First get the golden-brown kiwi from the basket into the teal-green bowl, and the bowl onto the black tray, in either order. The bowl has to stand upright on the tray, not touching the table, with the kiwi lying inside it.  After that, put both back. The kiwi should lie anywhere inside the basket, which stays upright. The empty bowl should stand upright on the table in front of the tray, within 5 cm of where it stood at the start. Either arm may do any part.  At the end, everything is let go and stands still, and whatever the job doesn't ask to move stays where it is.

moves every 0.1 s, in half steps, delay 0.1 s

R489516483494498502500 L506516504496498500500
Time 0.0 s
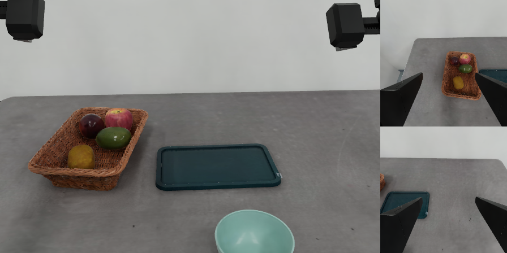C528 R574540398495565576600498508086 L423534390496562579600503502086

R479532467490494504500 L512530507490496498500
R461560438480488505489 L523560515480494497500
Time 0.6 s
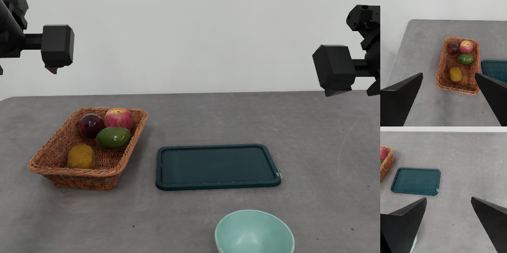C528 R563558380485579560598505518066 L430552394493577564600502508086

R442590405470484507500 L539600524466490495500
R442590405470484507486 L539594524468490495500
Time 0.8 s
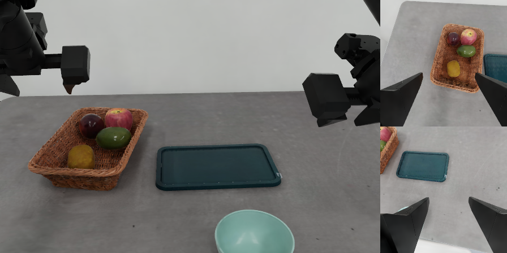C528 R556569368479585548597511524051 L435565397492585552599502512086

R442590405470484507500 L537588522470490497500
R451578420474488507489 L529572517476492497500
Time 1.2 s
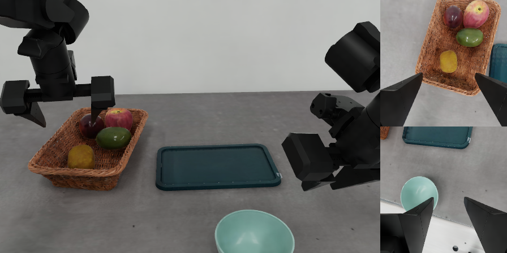C528 R547583353472591531594519529044 L441579400492593536599502517086

R479530467490494504500 L514526507492496498500
R491514486 L508512504
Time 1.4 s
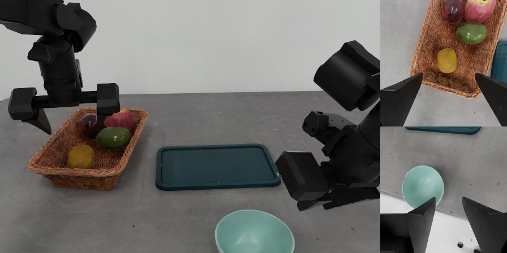C528 R544588348471592525593521531042 L442583401492594532598503518086

R496504496 L504504502
hold
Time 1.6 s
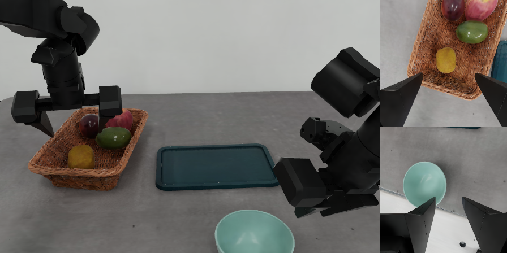C528 R543589347470592524592522531042 L442584401492595531598502519086

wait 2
R494514506 L498520508
R485528511 L495542514500498500500
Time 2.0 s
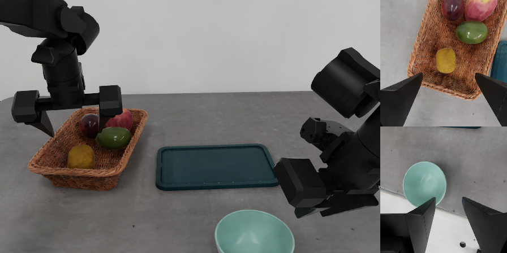C528 R543589347469592524592523531042 L443584402492595531598502519086

R479546515 L493564520498496500500
R477556517 L493572522498494500500
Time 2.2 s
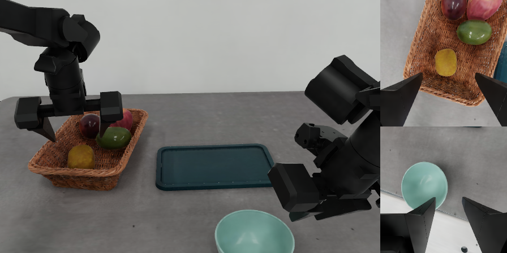C528 R541593348469592524592523531042 L442589403492595531598502520086

R479554517 L493568522
R481548515 L495560520
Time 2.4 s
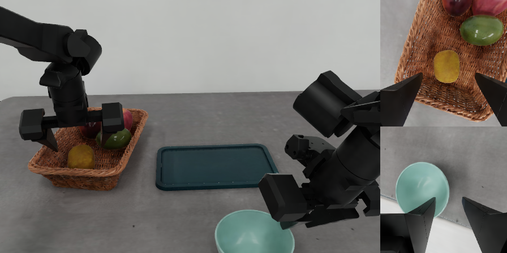C528 R539598350469592524592523531042 L441597405491595530598502521086

R485538511 L495546516
R490530508 L495538512
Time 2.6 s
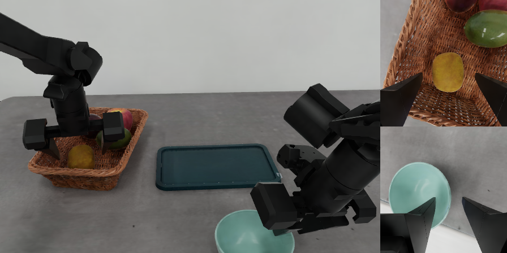C528 R537603351469592524592523531042 L441602407491595530597502522086

R496516504500500500460 L500518506500500500460
R500506502500500500460 L500508500500500500460
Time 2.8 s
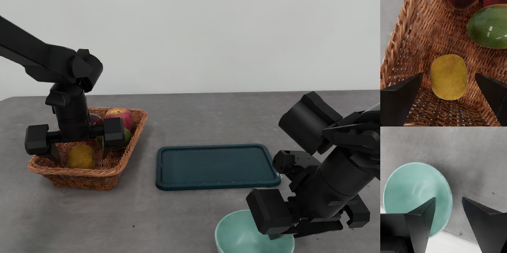C528 R536605352469592524592523531035 L440605408491595530597502522079

R502502500500500498473 L500500500500500500464
R500500500500502498494 L500500498500500500485
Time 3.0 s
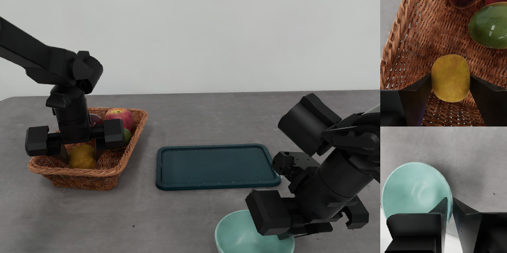C528 R536605352469592524592523531005 L440606408491595530597502522051

L502500500500500500487
L502500500500500500487
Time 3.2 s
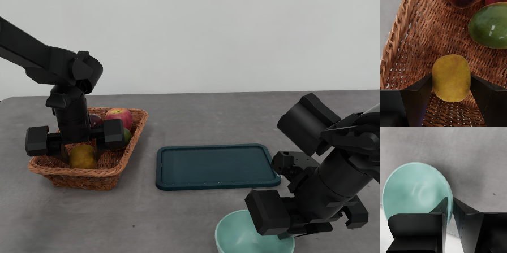C528 R536605352470592524592522531005 L440606408491595530597502522050

L500500500500500500487
hold
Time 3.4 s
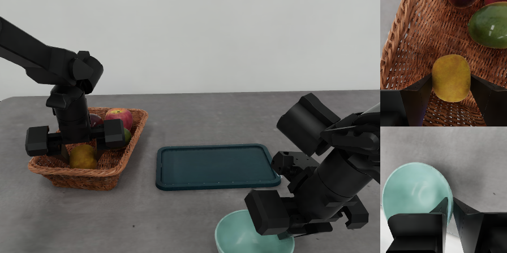C528 R536605352470592524593522531005 L440606408491595530597502522050

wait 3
R500480502 L500488500
R500460504 L500478498
R493440526 L500460496
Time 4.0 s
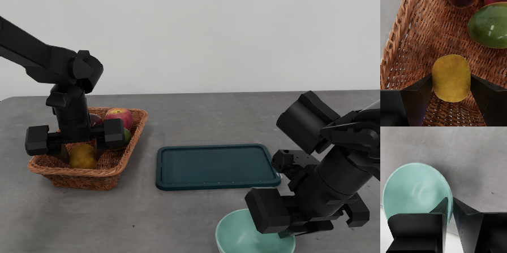C528 R537603352471593524593522530005 L440605408491595530597502522050

R484432547 L500448494
R472452585 L502430494
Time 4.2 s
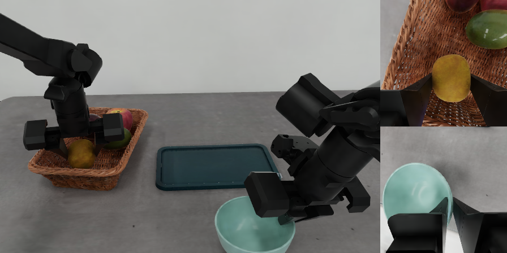C528 R536597355471593524593521530005 L440601408491595530597502522050

R465480611 L502422494
R465498623 L514426495502506500490
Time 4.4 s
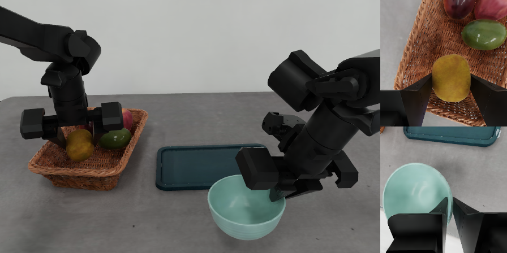C528 R533594364471593524593521530005 L441594407491595530598502522050

R463498624 L524436497502512500490
R463498624 L528460499502526500490
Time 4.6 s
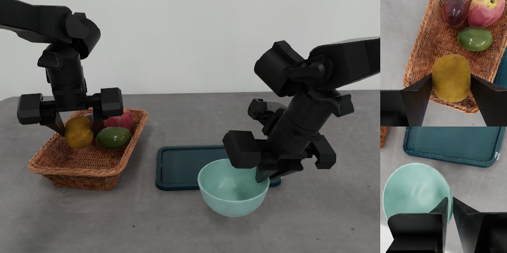C528 R528594380471593524593521530005 L443585407492595531598502519050

R461496624 L528476501502538500490
R463496622 L528492503502544500490
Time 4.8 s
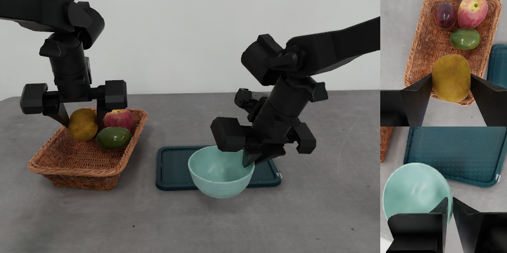C528 R525594389471593524593521530005 L445583407494595532599502510050

R463498622 L532494503502542498490
R467504607 L530498501502536498490
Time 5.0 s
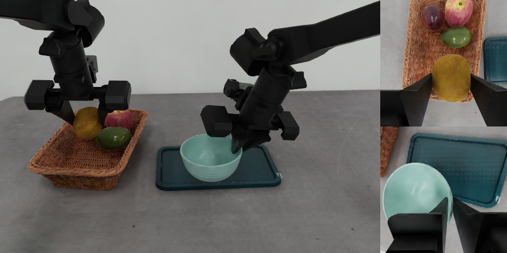C528 R522595401471593524593522530005 L448582407500595533600502495050

R472514591 L528500503502532500490
R484528555 L522500503502526500490
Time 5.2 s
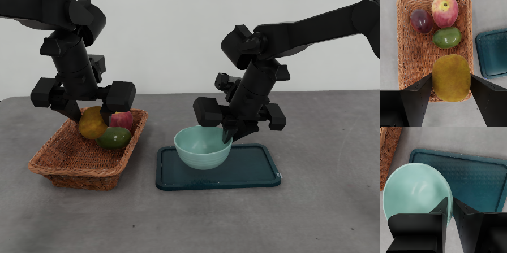C528 R519596412471593524593522530005 L451582407505594533599501483050

R491538528 L518498503502522500490
R496536510 L514498503502514500490
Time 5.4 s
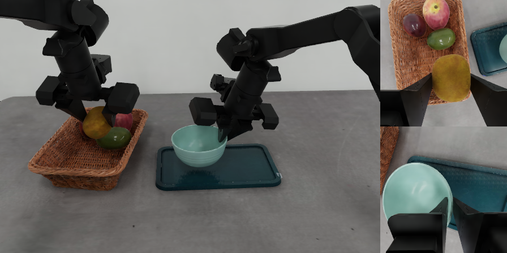C528 R517599416471593523593522530005 L453582408507594533597502474050

R498526504 L512500501500510500490
R500512500 L506500500
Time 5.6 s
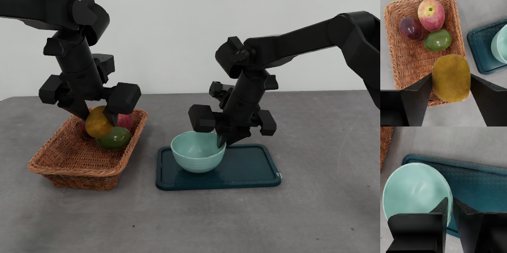C528 R517603417471593523593522530005 L454582408509594533595502470050

hold
hold
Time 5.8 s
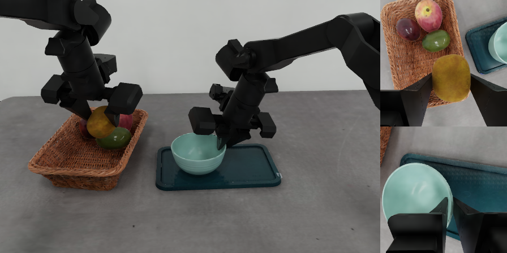C528 R517604417471593523593522530005 L455582408509594533595502469050

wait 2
R498498500500498502516
R500498498500500502516
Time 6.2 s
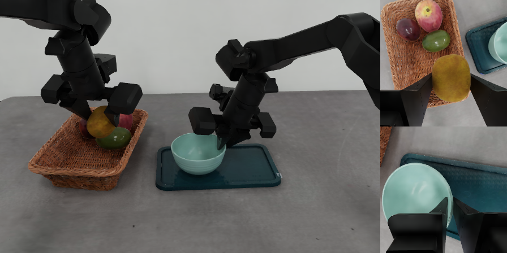C528 R517604417471593523593522530005 L455582408509594533595502469050

R500496498500500500532
R502494498500500500515
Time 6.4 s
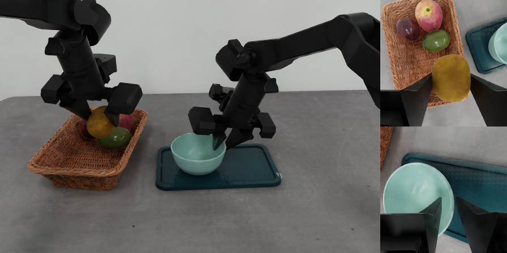C528 R517604417470593523593523531028 L455582408509594533595502469050

R508472494500500500510 L524500499500506500490
R517454487 L548502498500510500490
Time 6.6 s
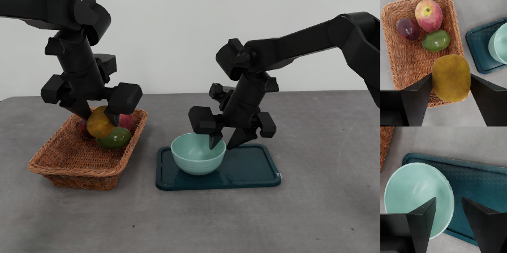C528 R517603416470593523593523530039 L455582408509594533595502468050

R543426478 L594502496498518500490
R565410469 L622500495498522502490
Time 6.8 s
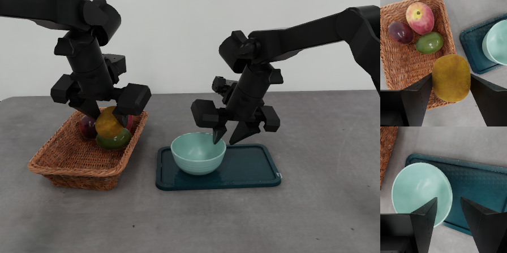C528 R519597415470593523593522530037 L462582408511594532593501464050

R600434466 L638502494498524502490
R621468469 L638502494498526502490
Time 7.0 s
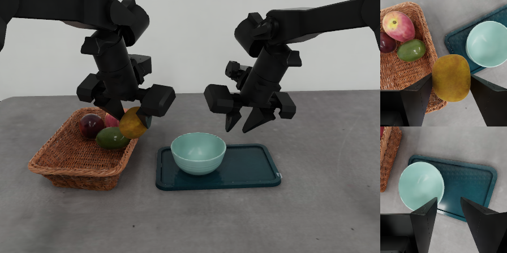C528 R527588412470593523593523530037 L475582407513594530590501456050

R615492475 L618500495498522502490
R597492478 L602500494498518502490
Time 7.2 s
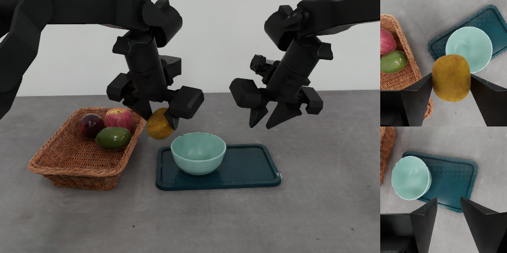C528 R539586410470593523593523530037 L488583407515595528586502448050

R565492485 L570502499498512500490
R546494490 L548500498500508500490
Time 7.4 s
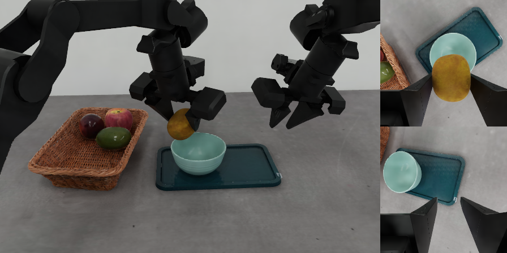C528 R548585408470592523593523530037 L498583407516595526582502443050

R520498495 L522502499
R506498496 L506500500
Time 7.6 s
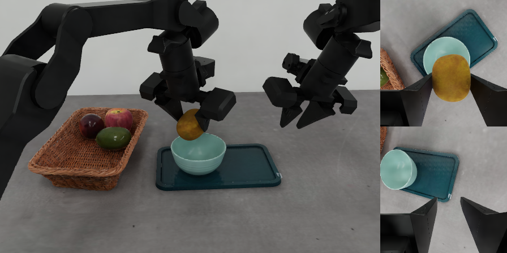C528 R552584407470592523593523530037 L501583407517595526581502442050

hold
hold
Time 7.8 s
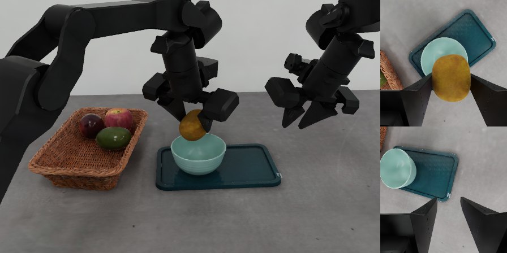C528 R552584407470592523592523530037 L502583406517595526581502441050

hold
hold
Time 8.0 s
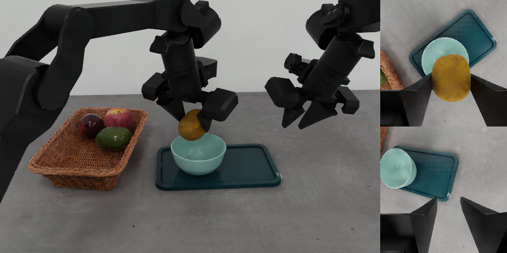C528 R552584407470592523592523530037 L502583407517595526581502442050

hold
L505518512
L513536527
L515564531
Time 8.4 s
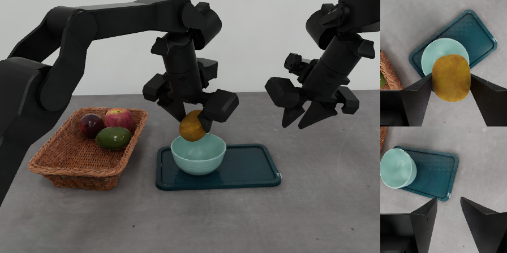C528 R552584407469592523592523530037 L503585408517595526581502442050

L513582527
L507578516
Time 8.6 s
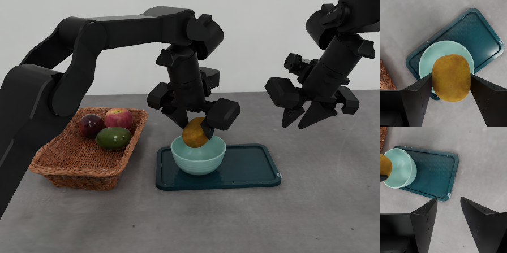C528 R552584407469592523592523530037 L504594411516595526581502442050

L504566508
L502546502
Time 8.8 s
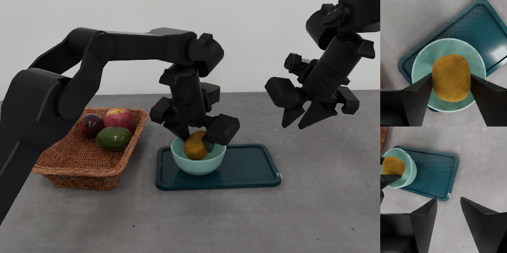C528 R552584407469592523592523530037 L504600412516595526581502442050

L502536502
L500520500
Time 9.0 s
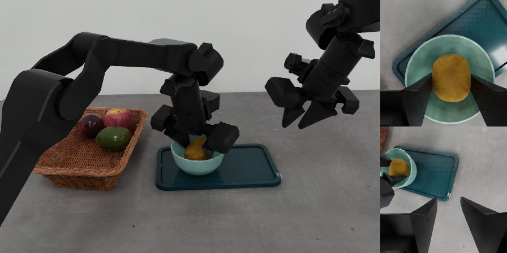C528 R552584407469592523592523530037 L504604412516595526581502442050

L500506500
hold
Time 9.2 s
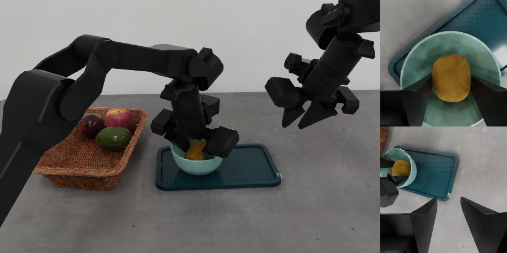C528 R552584407469592523592523530037 L504606412516595526581502442050

hold
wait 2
L500500500498498500514
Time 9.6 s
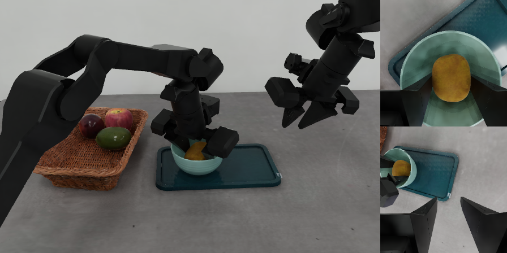C528 R552584407469592523592523530037 L504606412516595526581502442050

L500498500500500500510
L500498500500500500515
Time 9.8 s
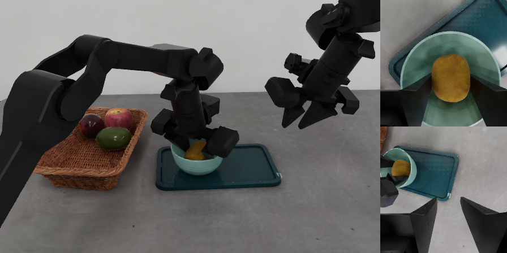C528 R552584407469592523592523530037 L504606412516595526581502442064

L498500498
L496476494500500500505
